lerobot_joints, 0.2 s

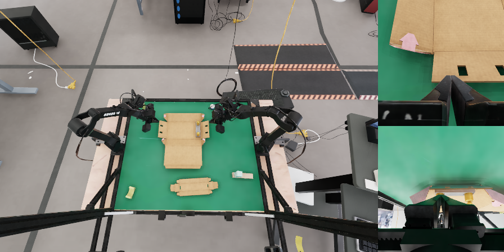R joints -39 90 40 -4 -25 -30, 169 -140 56, 1 68 -73, -100 2 1, 0. L joints 54 80 33 -15 33 46, 173 216 55, -1 -68 -74, -100 2 0, 0. Camera -302 -5 1027, 41 1 -91, 1 -100 -1
{"right_j1.pos": -38.7, "right_j2.pos": 90.4, "right_j3.pos": 39.9, "right_j4.pos": -3.8, "right_j5.pos": -25.1, "right_j6.pos": -29.8, "right_grip.pos": 0, "left_j1.pos": 54.2, "left_j2.pos": 80.2, "left_j3.pos": 32.7, "left_j4.pos": -14.7, "left_j5.pos": 32.8, "left_j6.pos": 46.2, "left_grip.pos": 0}

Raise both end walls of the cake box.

{"right_j1.pos": -32.8, "right_j2.pos": 87.5, "right_j3.pos": 33.6, "right_j4.pos": -0.8, "right_j5.pos": -21.0, "right_j6.pos": -26.0, "right_grip.pos": 0, "left_j1.pos": 48.0, "left_j2.pos": 73.3, "left_j3.pos": 24.3, "left_j4.pos": -12.0, "left_j5.pos": 27.7, "left_j6.pos": 40.3, "left_grip.pos": 0}
